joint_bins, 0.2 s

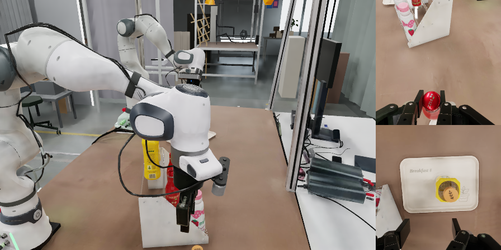R joints -3 12 -4 -105 -1 115 -5, 603 -598 277, -2 -2 -100, -1 -100 2, 67. L joints -25 -10 5 -137 -45 126 106, 430 248 285, -8 -60 -79, -99 13 0, 27. Camera 712 -1128 778, -18 90 -39, 98 20 0

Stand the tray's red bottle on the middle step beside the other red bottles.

123 137 128 136 129 129 122 195 120 140 116 149 129 133 106 1
